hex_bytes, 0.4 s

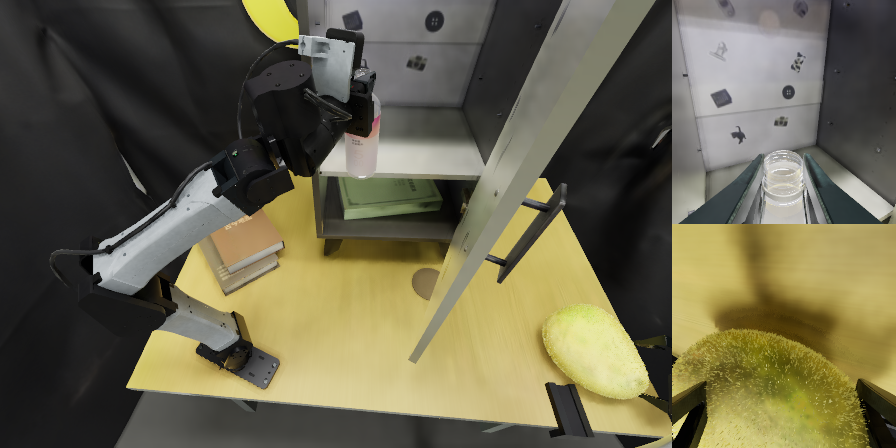R 645 718 189, -43 78 46, -25 39 -89, 97. L 38 225 476, 47 -12 88, 88 -4 -47, 27. Camera 781, 0 77 64, 100 0 0

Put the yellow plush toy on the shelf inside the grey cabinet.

6C77E08CB8077FC7F80027716DE6018717FC7FAC59
